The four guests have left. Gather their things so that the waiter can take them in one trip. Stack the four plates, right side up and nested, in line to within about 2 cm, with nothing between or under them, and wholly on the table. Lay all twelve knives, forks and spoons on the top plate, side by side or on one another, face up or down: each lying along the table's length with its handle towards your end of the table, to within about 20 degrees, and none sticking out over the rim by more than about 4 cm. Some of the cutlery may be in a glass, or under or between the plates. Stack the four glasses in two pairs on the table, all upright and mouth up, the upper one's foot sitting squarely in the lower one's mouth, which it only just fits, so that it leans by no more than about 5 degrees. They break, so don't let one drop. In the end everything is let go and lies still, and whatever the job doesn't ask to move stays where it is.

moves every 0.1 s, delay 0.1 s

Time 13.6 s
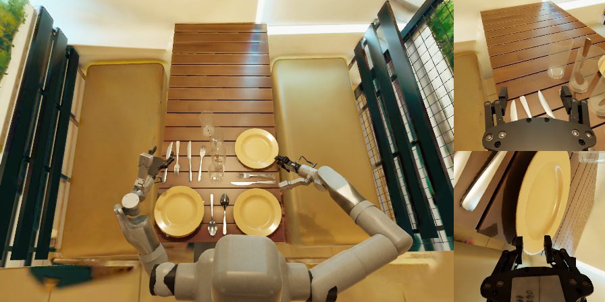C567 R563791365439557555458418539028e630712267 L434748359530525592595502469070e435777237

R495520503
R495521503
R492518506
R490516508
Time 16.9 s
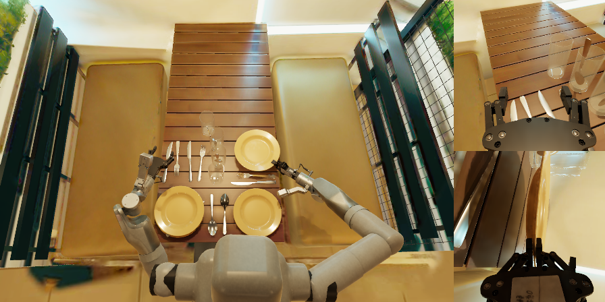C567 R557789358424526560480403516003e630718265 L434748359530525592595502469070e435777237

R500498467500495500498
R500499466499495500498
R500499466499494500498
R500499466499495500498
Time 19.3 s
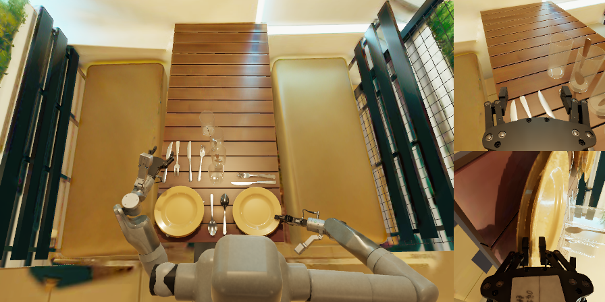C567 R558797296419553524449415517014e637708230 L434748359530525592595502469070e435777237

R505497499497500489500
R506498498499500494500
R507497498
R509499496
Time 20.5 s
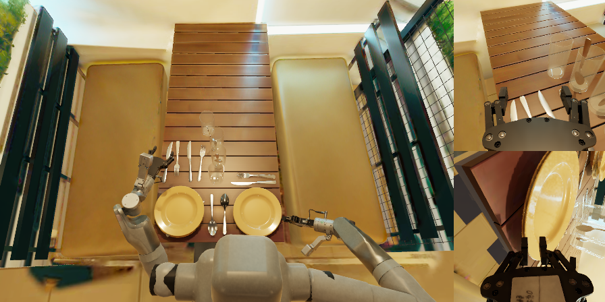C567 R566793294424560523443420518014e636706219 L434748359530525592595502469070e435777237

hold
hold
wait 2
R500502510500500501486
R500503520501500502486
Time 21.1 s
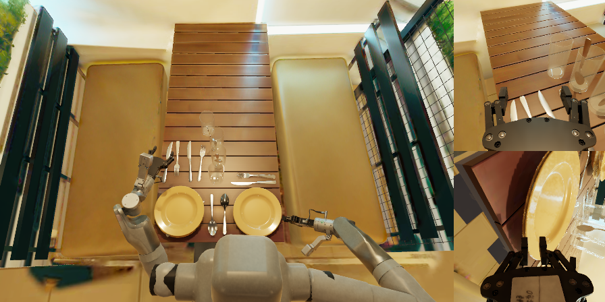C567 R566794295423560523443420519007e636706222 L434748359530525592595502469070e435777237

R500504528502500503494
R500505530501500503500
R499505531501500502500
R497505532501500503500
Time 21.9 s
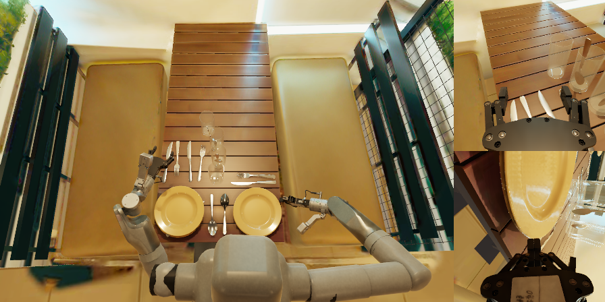C567 R562796319418552526451414516000e636711246 L434748359530525592595502469070e435777237

R484506525501499503500
R481505525
R479506521501500503500
R478506519501500503500
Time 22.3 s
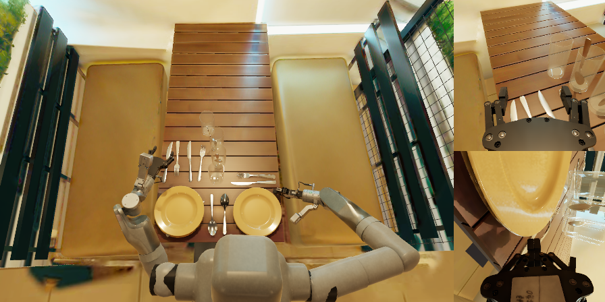C567 R555798329416548526455412514000e634714257 L434748359530525592595502469070e435777237

R482507511500500502500
R484506505
R490504498
R494502494
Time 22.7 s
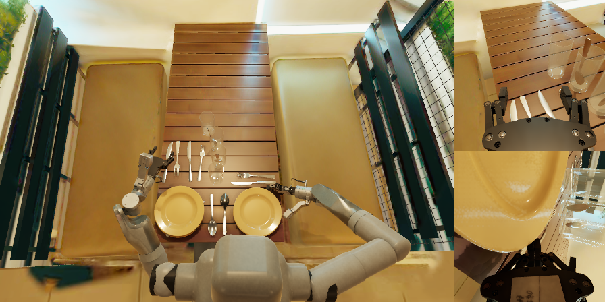C567 R549800332415546526456411514000e631716262 L434748359530525592595502469070e435777237

R496501492
R496501492
R497502493
R499502496
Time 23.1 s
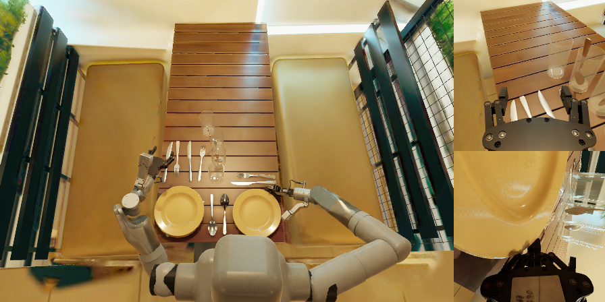C567 R547800330415546526456411514000e632716261 L434748359530525592595502469070e435777237

R502498502
R504493506
R505483509501500501526
R506475511501501501526
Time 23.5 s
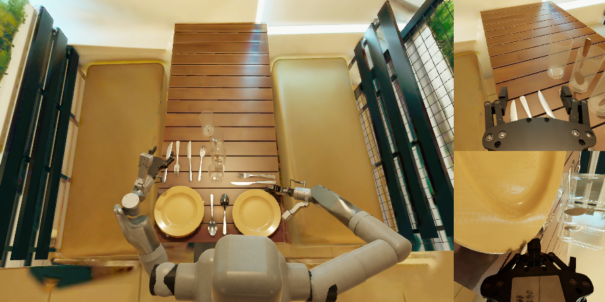C567 R548797331415546525457411514006e632715261 L434748359530525592595502469070e435777237

R504470508501501500520
R502468506501500500505
R501480504
R501493503
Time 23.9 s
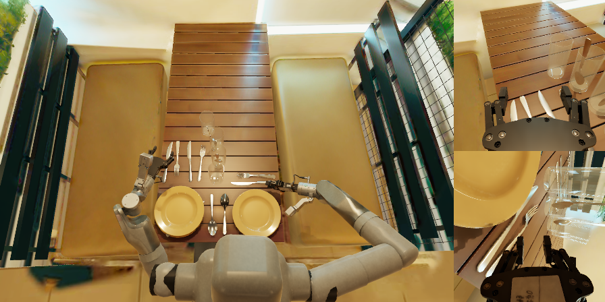C567 R550786334415545526457411514026e633712258 L434748359530525592595502469070e435777237

hold
hold
R487499494500499500500
R475498489500498499500
R468497485
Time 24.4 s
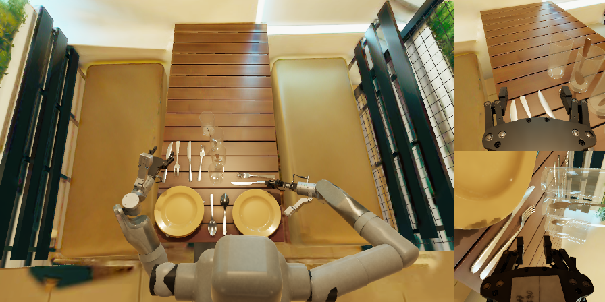C567 R545786332415546525456411514026e633712258 L434748359530525592595502469070e435777237

R466496484500497499500
R465497483499496499500
R465497484499497500500
R465497484500497500500
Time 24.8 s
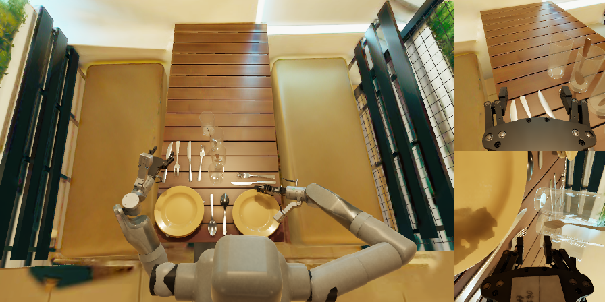C567 R532785326415548522454412513026e633712260 L434748359530525592595502469070e435777237

R465498483500497499500
R466498482499497499500
R466498482499496499500
R465498483499497499500
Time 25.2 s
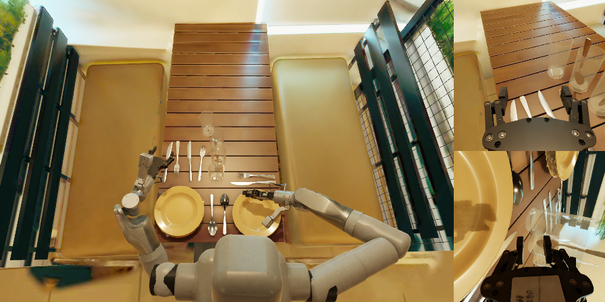C567 R519785319415550519451413511026e630713265 L434748359530525592595502469070e435777237

R465497483499497500500
R465497482500496500500
R466498483500497499500
R465497482499497499500
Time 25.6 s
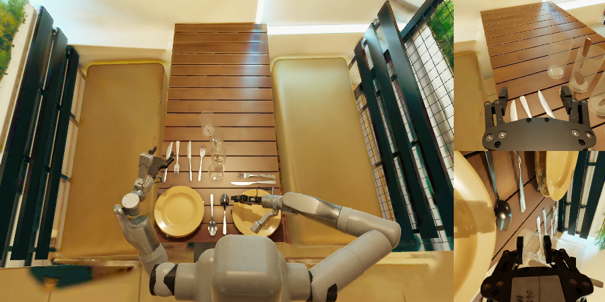C567 R506784313416551516450414510026e626715273 L434748359530525592595502469070e435777237

R465497482499497500500
R465497482499497500500
R466498482499496499500
R478498488
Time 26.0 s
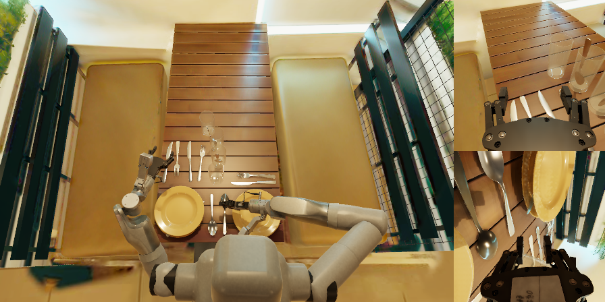C567 R492783307416553512448415509026e620717281 L434748359530525592595502469070e435777237

R481498490
R480500491500499500500
R479499488
R487499493
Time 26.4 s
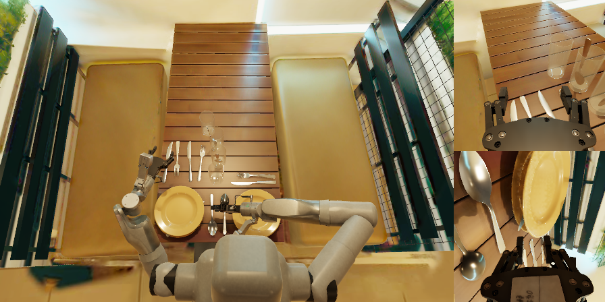C567 R485783303416553511448415507026e615719286 L434748359530525592595502469070e435777237

R489501495499499499500
R489503496
R489503498
R492504498500499500500
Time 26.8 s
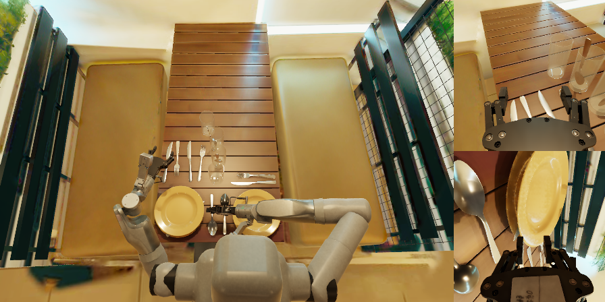C567 R481783301416554510447416507026e611720289 L434748359530525592595502469070e435777237

R493504499
R493503499
R492503498
R493503499
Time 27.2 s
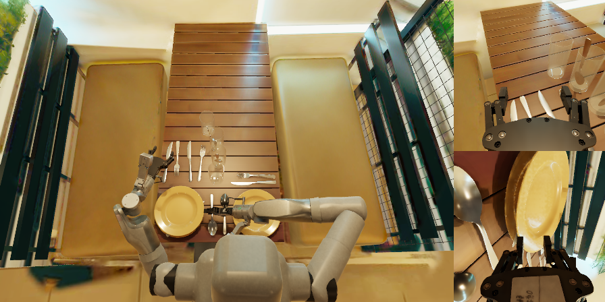C567 R479784301416554509447416507026e609721291 L434748359530525592595502469070e435777237

R496502500
hold
hold
hold
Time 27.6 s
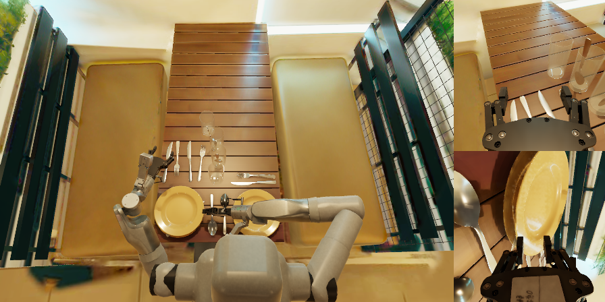C567 R478785301416554509447416507026e607723292 L434748359530525592595502469070e435777237

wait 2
R496510500
R492519501
R488523500499499499500
R486522500
R484514500
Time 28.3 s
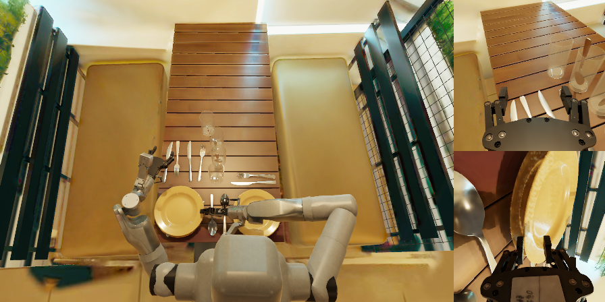C567 R473792302416554509446416506026e603726294 L434748359530525592595502469070e435777237

R484508500
R491500500501500507487
R498496500502500513487
R504499499500500513479
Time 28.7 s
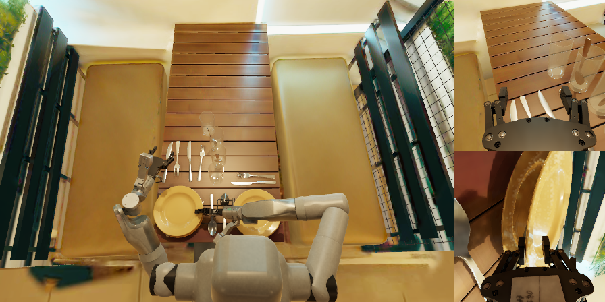C567 R468792302411545509455411504016e600731294 L434748359530525592595502469070e435777237

R503496499500501514485
R502498500500501508495
R503504499
R502495500500500502500
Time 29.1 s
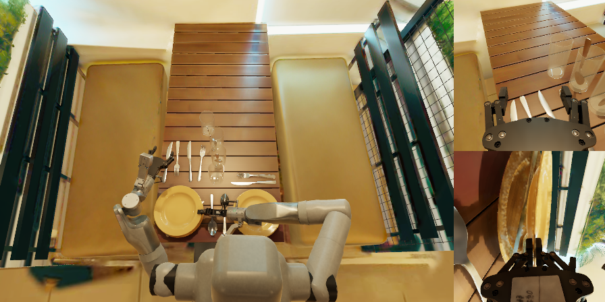C567 R469791302406534510467406504003e603734291 L434748359530525592595502469070e435777237

R502487500501500505500
R501480499501500508498
R500477498501499509498
R500486499500499505498
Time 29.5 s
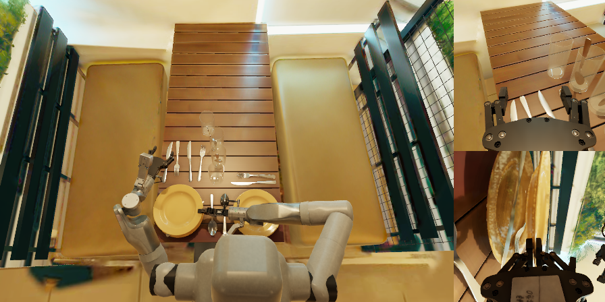C567 R469785302404526510475403503003e604734290 L434748359530525592595502469070e435777237

R500494499
R500497499
R500497499
R500497499
R500496499
R500496499
R499497500
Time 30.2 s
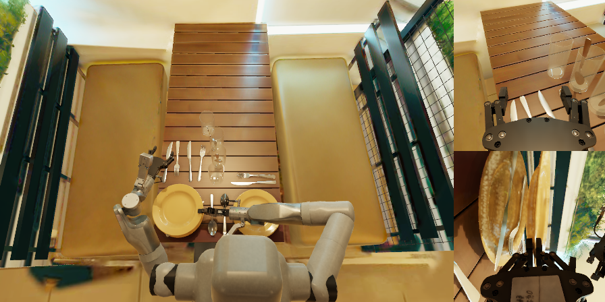C567 R470784302404525510475403503003e606733289 L434748359530525592595502469070e435777237

R499498500
R499498500
R499498500
R499498500
R499498500
R500498500
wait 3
R511497500
R523496500
R532499500500501499498
R535501499
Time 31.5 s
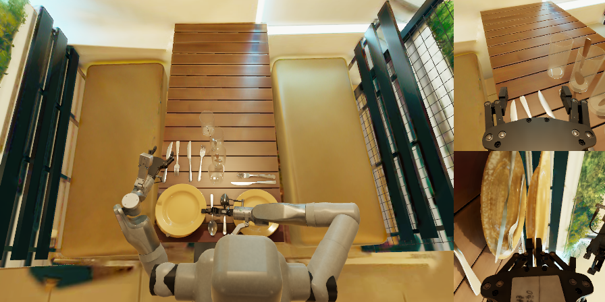C567 R477783301404524510476403504003e611731285 L434748359530525592595502469070e435777237

R535502498500500498498
R535503499
R535502499
R536503499
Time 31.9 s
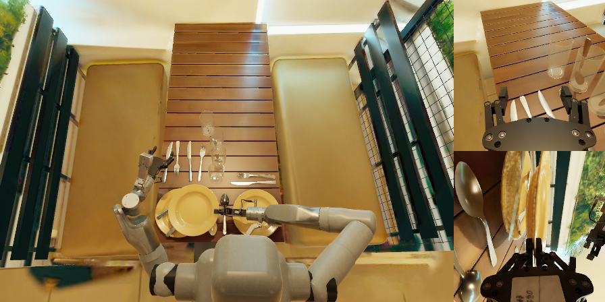C567 R491784301404525509475403504003e620725278 L434748359530525592595502469070e435777237

R536503499
R536503500500501498498
R535502500
R535501499
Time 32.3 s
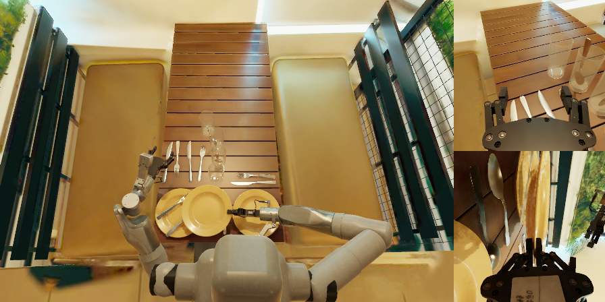C567 R505784300404527510473404504003e628720268 L434748359530525592595502469070e435777237

R535503499
R536504501500501498498
R537504501
R537503501
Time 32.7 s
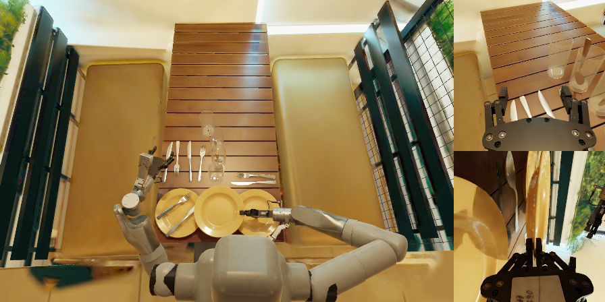C567 R519785299404527509473404503003e632716259 L434748359530525592595502469070e435777237

R537504501
R536504501500501498498
R536504501
R536503501
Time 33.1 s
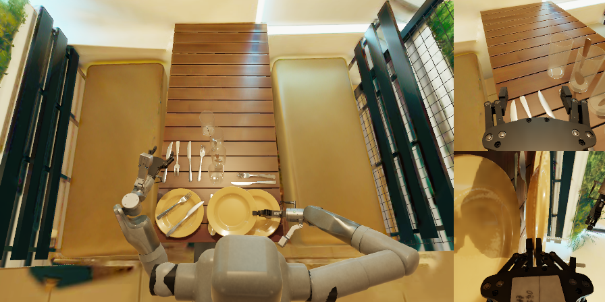C567 R534786299405528509472404503003e635713251 L434748359530525592595502469070e435777237

R537504501
R537504500499501498498
R537504500
R536504501
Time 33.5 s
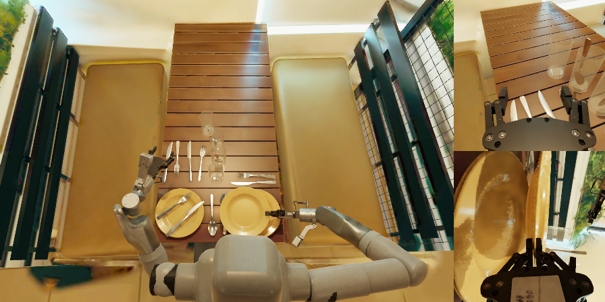C567 R548786299405530509471404504003e637712245 L434748359530525592595502469070e435777237

R532510501
R528514500500501498498
R515517499
R505518499
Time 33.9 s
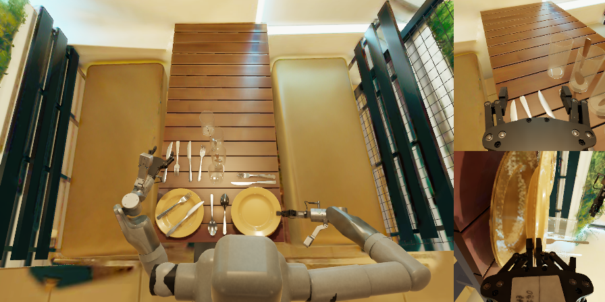C567 R559791299405531510469405503003e637711243 L434748359530525592595502469070e435777237

R497515498499500493514
R494513497498500486510
R495502499498500484509
R500498500498500483500
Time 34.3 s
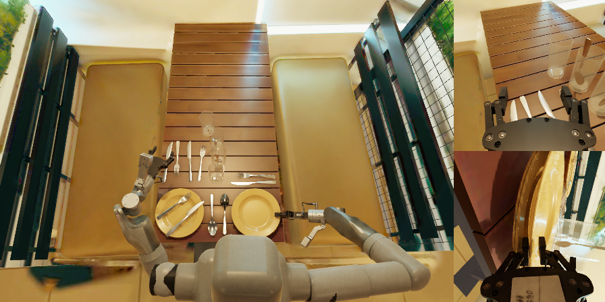C567 R557796298412547509453412506013e637711241 L434748359530525592595502469070e435777237

R504497500499500485500
R507497500500500488500
R508497500500500494500
R508497500
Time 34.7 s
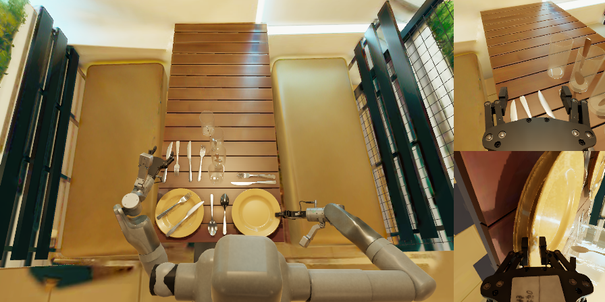C567 R559795298421561508439421507014e637709236 L434748359530525592595502469070e435777237

R511500499
R514502500
R515496500
R515490499500501501500
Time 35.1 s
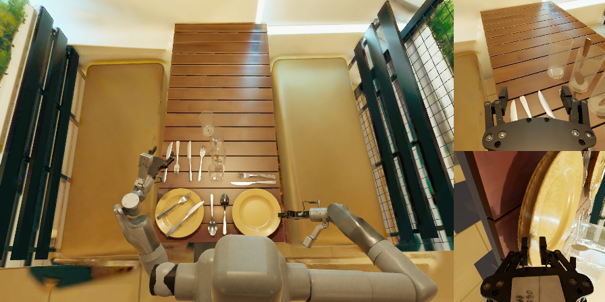C567 R563794298421561507440421507014e637708232 L434748359530525592595502469070e435777237

R513483500
R511479500
R506485502
R503496502
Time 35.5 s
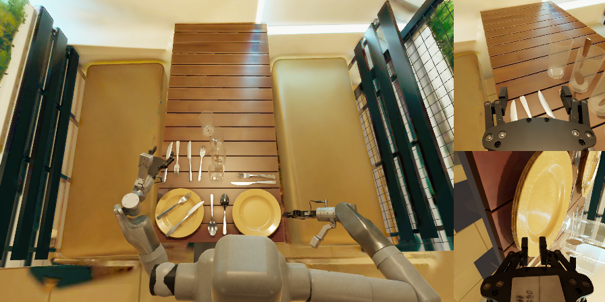C567 R567787298420560508441420507014e637708228 L434748359530525592595502469070e435777237

R501502499
R501502499
R501502499
R502502499
R502502499
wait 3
R487501499500501500512
R474501499500501500512
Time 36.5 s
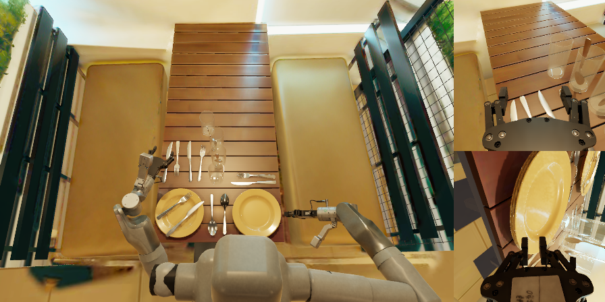C567 R566787298421560510440420508018e637708228 L434748359530525592595502469070e435777237

R465500496500501501508
R463501496
R463501495499500501500
R463500495499501501500
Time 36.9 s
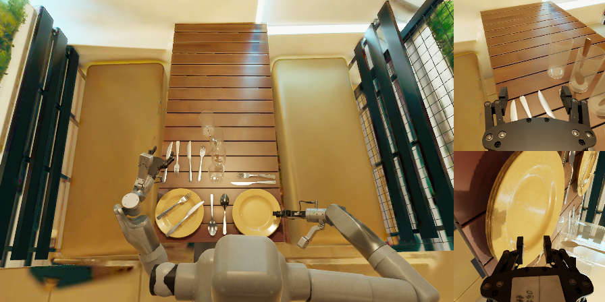C567 R552787298421560512441420509026e637708231 L434748359530525592595502469070e435777237

R463501495
R463501495500500501500
R463501495500500501500
R463500494499501500500
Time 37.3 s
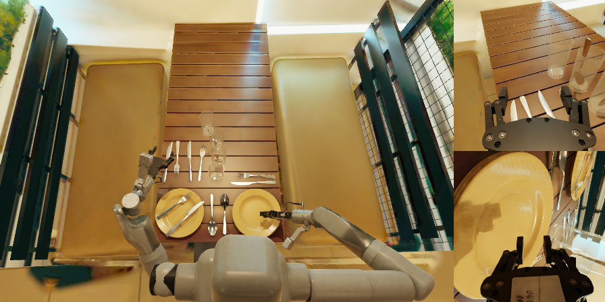C567 R538787298421559515442419510026e637709239 L434748359530525592595502469070e435777237

R462500494
R462500493499500501500
R463501494
R463501494499500501500
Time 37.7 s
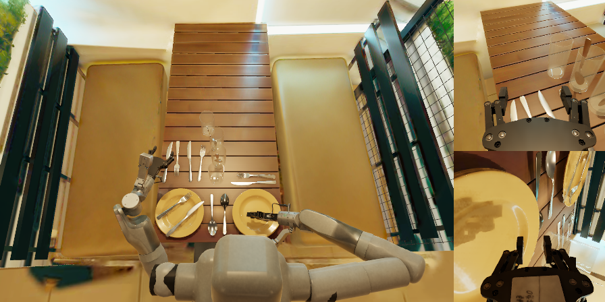C567 R523787297421559516442420512026e635711250 L434748359530525592595502469070e435777237

R462501494500501501500
R462500493
R462500493499500501500
R463500495
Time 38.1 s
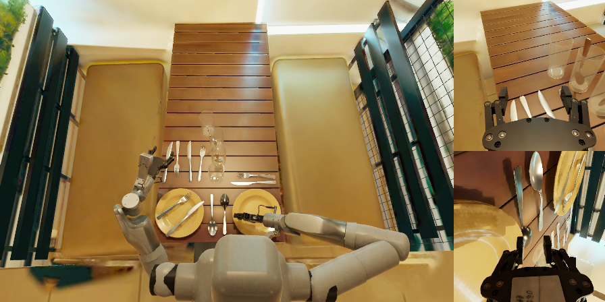C567 R509788296421559519443419513026e630715265 L434748359530525592595502469070e435777237

R463500494499500501500
R463500495499501501500
R463500495
R463501495500501501500
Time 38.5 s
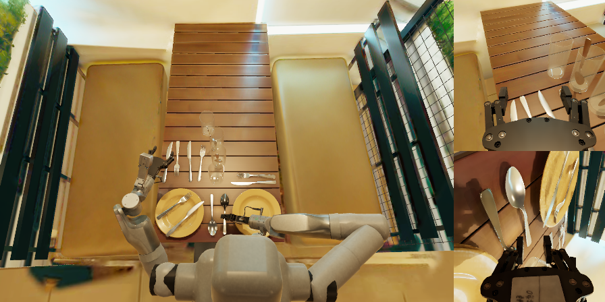C567 R494788295421558520444419515026e622721277 L434748359530525592595502469070e435777237

R477501496
R481501495
R479502497
R477500496499500500500
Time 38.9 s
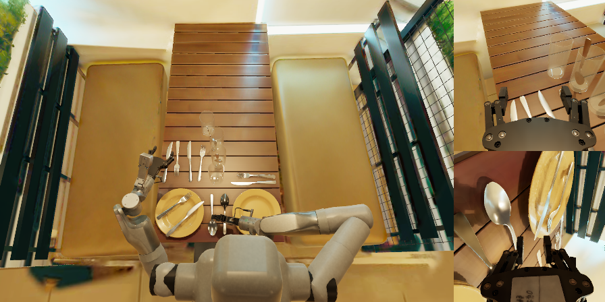C567 R485788295421558522444418515026e614726285 L434748359530525592595502469070e435777237

R485501496
R488502496
R489505497499500501500
R489505497
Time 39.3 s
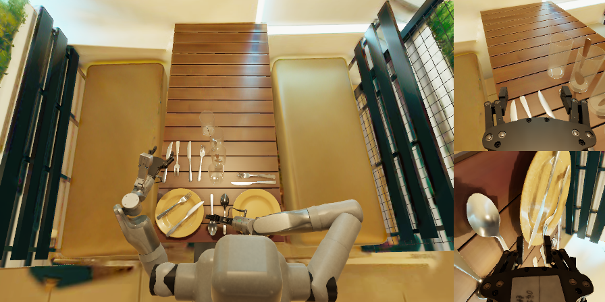C567 R480789295421558522445418516026e608728289 L434748359530525592595502469070e435777237

R491504497
R491503497
R492503497
R492503497500501500500
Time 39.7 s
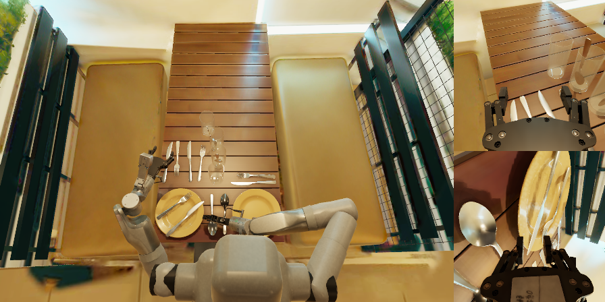C567 R477790295421557522445418516026e605730290 L434748359530525592595502469070e435777237

R493503498
R495502498
R498501499
R499501499
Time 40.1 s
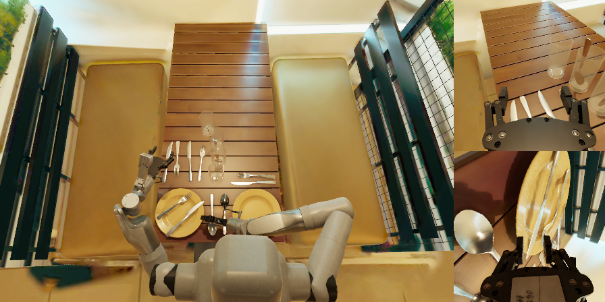C567 R476791294421557523445418516026e603732291 L434748359530525592595502469070e435777237

hold
R496510500
R492519501
R489523502
R486522503
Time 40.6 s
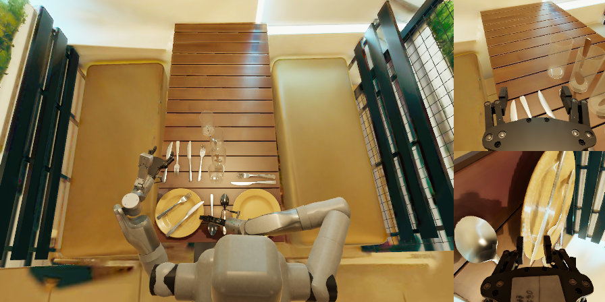C567 R473796295421557523445418517026e600735292 L434748359530525592595502469070e435777237

R485515503
R486509503
R492501502501499506487
R497496500503500512487
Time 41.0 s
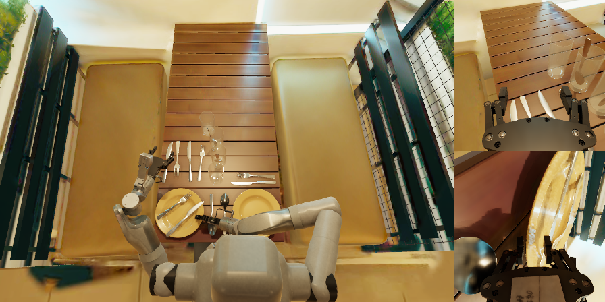C567 R467799297419554523448416515022e596739292 L434748359530525592595502469070e435777237

R502497500504501514478
R502496499503500514485
R503499500501500507495
R504504500
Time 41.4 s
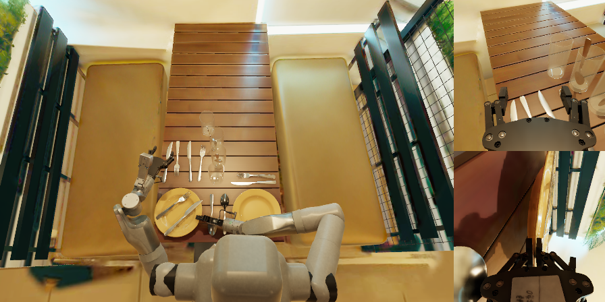C567 R467797297411537525465407511003e599743288 L434748359530525592595502469070e435777237

R502497500501500503500
R502489500502500506500
R501483500503500509498
R499477499503500511498
